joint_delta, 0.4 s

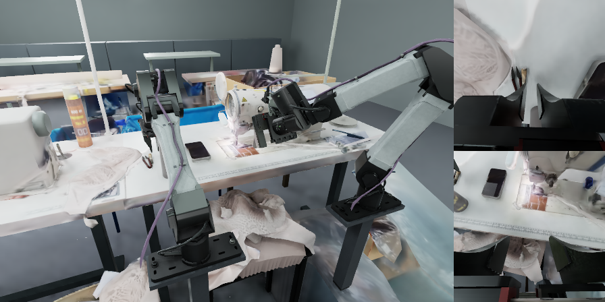R joints 48 68 34 -2 34 21, 275 -69 125, 86 12 -49, 15 -99 2, 86. L joints 3 140 126 -55 -2 -1, 524 280 45, 33 5 -94, 7 -100 -2, 22. Camera -394 322 480, 83 -31 -46, -35 -94 0

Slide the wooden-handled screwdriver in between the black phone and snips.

R500500500500500500501 L524505515518528529500
